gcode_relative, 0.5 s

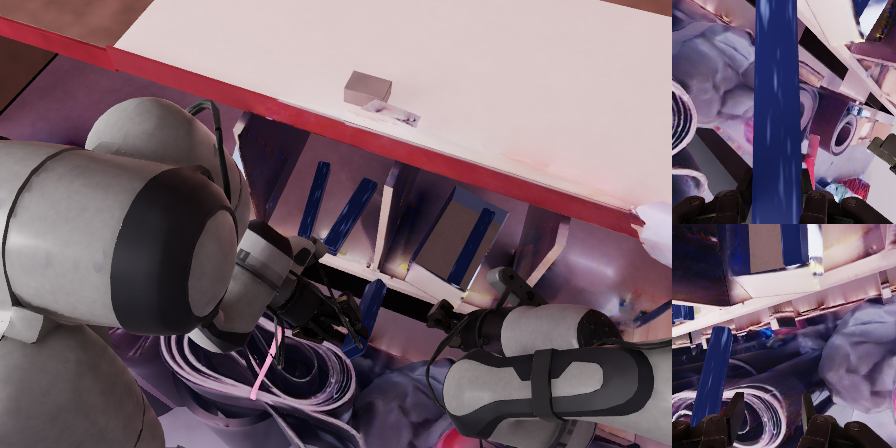R 390 -21 158, 21 39 -90, -24 -87 -44, 49. L 339 126 135, 1 -74 -67, 39 -62 68, 39. Camera 43 58 1047, 48 16 -86, 33 -95 0

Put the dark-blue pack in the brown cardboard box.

T1 G91 G1 X-0.9 Y9.5 Z0.9 A0.6 B0.4 C0.0 S50.2
T2 G91 G1 X2.6 Y-39.1 Z8.7 A-1.3 B-1.1 C-1.8 S0.2
